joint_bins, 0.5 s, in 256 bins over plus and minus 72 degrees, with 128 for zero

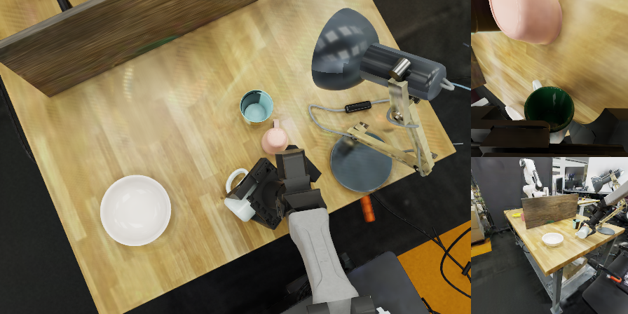R joints -19 124 81 -32 -26 52, 430 -40 60, 37 33 -87, -84 -29 -47, 68. Camera 388 -4 1135, 13 -7 -99, -48 -88 0

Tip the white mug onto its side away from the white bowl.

128 128 128 128 128 128 95
